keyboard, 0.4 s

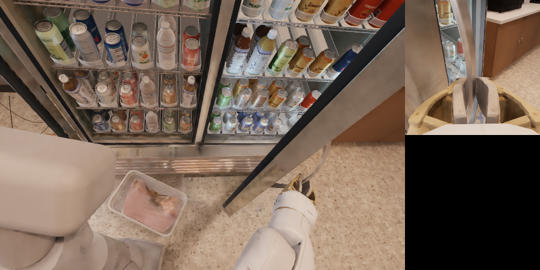R 352 525 195, 59 32 74, 78 0 -62, 6. Camera 1650, 11 85 52, 99 -12 0

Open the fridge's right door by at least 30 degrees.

> d8 s7 x6
